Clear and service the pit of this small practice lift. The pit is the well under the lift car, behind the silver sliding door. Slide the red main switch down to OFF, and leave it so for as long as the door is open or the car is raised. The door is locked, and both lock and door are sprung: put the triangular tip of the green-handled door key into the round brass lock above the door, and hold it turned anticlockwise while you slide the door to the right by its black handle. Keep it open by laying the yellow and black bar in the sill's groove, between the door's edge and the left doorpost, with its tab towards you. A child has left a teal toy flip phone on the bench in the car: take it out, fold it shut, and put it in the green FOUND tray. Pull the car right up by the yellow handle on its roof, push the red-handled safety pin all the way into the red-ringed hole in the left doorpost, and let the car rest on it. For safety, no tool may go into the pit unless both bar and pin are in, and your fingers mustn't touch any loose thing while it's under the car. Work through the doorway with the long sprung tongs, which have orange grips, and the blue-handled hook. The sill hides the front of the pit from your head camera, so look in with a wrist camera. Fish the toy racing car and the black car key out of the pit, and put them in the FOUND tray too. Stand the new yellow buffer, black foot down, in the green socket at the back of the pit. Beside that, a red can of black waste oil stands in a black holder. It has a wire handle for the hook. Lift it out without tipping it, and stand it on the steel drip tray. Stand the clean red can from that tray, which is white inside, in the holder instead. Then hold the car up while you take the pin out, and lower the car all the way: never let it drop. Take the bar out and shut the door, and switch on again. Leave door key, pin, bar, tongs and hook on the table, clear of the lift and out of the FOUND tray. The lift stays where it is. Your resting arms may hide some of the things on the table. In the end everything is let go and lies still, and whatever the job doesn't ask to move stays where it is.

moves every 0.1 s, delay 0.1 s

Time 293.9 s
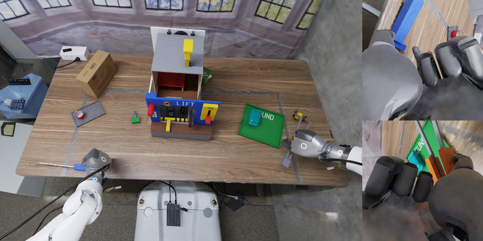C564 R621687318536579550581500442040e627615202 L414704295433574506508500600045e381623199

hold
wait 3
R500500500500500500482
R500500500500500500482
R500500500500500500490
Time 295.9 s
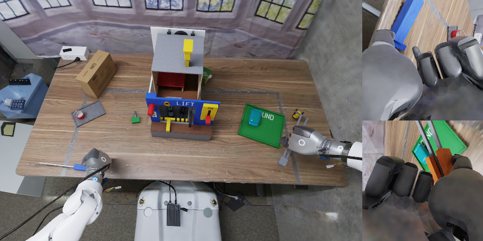C564 R611676316535581548581499441033e628614202 L414704295433574506508500600045e381623199

R467489496498500500490e503490504
R466490496498500500490e504486505
R467493495497500499490
R480497496
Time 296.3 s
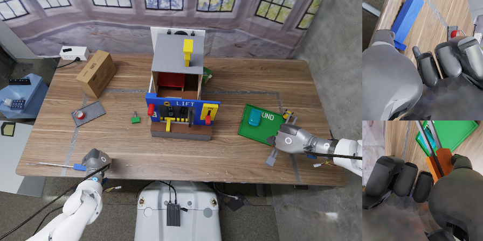C564 R597672314535582545580499441033e628612204 L414704295433574506508500600045e381623199

R479496495498499499490
R472494493498499500490
R464492491497498501490
R480497494
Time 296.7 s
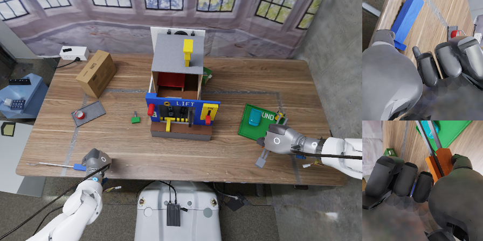C564 R586669312534584542581497441033e629609206 L414704295433574506508500600045e381623199

R481497492498498501490
R475495486497498502490
R468492483497496502490e500502503
R481495490e499505503
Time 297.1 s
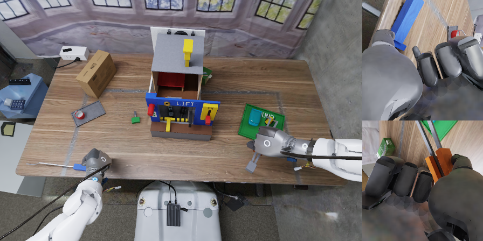C564 R576666307531586540583497444033e630607207 L414704295433574506508500600045e381623199

R480494490499497502490
R476492485498497504490
R471491481497495504490
R482495488498497502490
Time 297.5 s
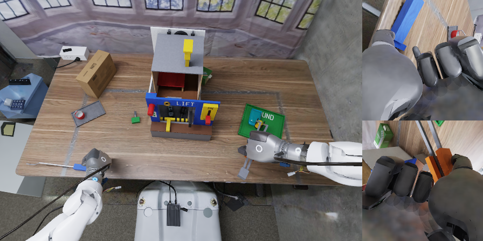C564 R566663302525589539585499448033e629607208 L414704295433574506508500600045e381623199

R481495488498497502490e499504503
R475494484497497503490e499505504
R469492481497495505490
R481495489498497503490
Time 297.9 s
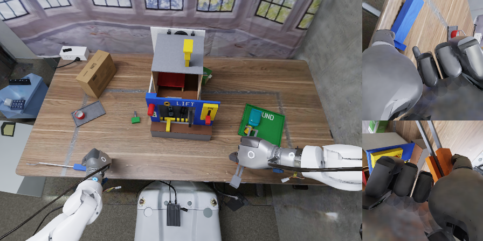C564 R556661295519591536588501452033e629607210 L414704295433574506508500600045e381623199

R482496489498497502490
R475494485497496503490
R470493481497495504490e500502509
R482496489498497502490e499508506
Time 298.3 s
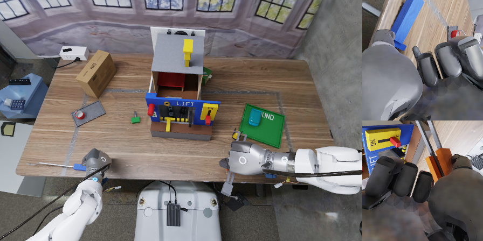C564 R547658289513593534590503457033e630606211 L414704295433574506508500600045e381623199

R481495490498497503490
R474494487498496504490
R469494482497495504490
R470494481496495504490
